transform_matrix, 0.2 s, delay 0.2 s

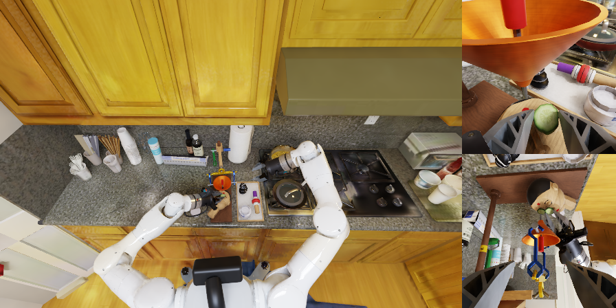R 516 -182 287, 10 80 -59, -99 14 1, 52. L 503 -8 114, 40 -77 -50, -89 -46 1, 25. Camera -87 -37 1111, 67 -4 -74, -6 -100 -1
right matrix: -0.093 -0.991 0.101 0.516 -0.587 0.137 0.798 -0.182 -0.804 0.015 -0.594 0.287; gripper: 0.052
left matrix: 0.234 -0.887 0.398 0.503 -0.441 -0.462 -0.770 -0.008 0.866 0.005 -0.499 0.114; gripper: 0.025

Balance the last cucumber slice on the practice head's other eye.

right matrix: -0.093 -0.991 0.101 0.516 -0.588 0.136 0.797 -0.182 -0.803 0.015 -0.595 0.287
left matrix: 0.233 -0.888 0.396 0.502 -0.440 -0.459 -0.772 -0.014 0.867 0.006 -0.498 0.108; gripper: 0.022
